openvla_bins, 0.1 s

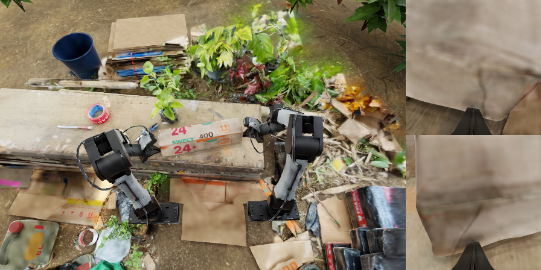R 197 1 1026, -80 25 55, 5 -88 47, 0. L -210 72 990, 78 5 62, 43 68 -59, 0. Camera 951, -1 -47 -88

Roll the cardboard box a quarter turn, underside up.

127 127 119 101 139 149 0 129 126 119 105 122 103 0
